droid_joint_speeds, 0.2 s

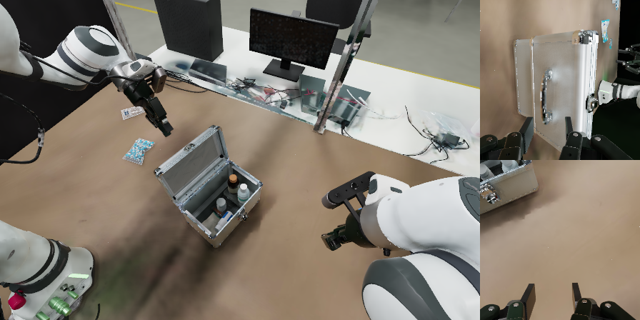R joints 11 -3 33 -135 7 146 -16, 399 -138 233, 15 19 -97, 80 -60 1, 46. L joints 4 8 7 -121 -47 92 44, 465 422 274, -25 -79 -56, -12 -55 82, 40. Camera 134 -9 792, 52 27 -81, 46 -89 0

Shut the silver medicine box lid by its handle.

[0.00, 0.00, 0.00, 0.00, 0.00, 0.00, 0.00, 0.48, 0.02, 0.11, -0.04, -0.19, -0.17, 0.13, 0.19, 0.54]
